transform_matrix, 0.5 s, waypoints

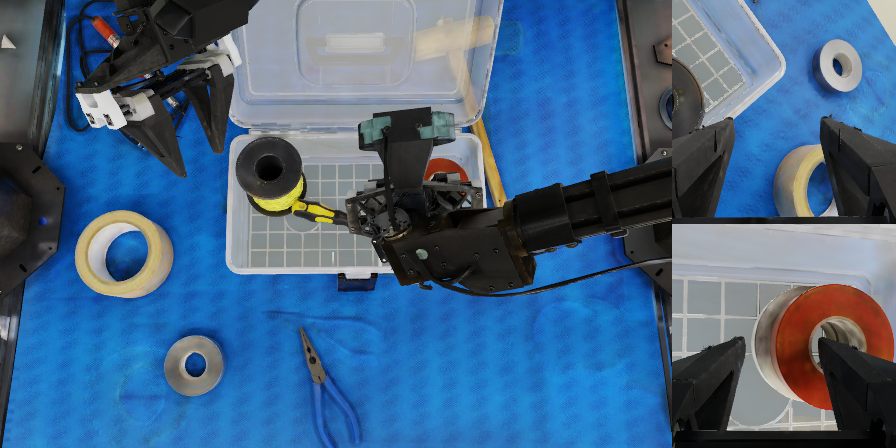R 41 -92 56, 54 -18 -82, 3 -97 23, 39. L 38 150 196, -70 -25 -67, -67 58 47, 41. Camera -138 10 678, 20 0 -98, 1 -100 0
right matrix: 0.839 0.031 0.544 0.041 0.152 -0.972 -0.178 -0.092 0.523 0.232 -0.820 0.056; gripper: 0.039
left matrix: -0.271 -0.666 -0.695 0.038 -0.777 0.577 -0.250 0.150 0.568 0.472 -0.674 0.196; gripper: 0.041

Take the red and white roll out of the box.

right matrix: 0.839 0.022 0.544 0.045 0.159 -0.966 -0.206 -0.099 0.521 0.259 -0.814 0.047; gripper: 0.038
left matrix: -0.273 -0.665 -0.695 0.038 -0.776 0.579 -0.250 0.151 0.568 0.472 -0.674 0.196
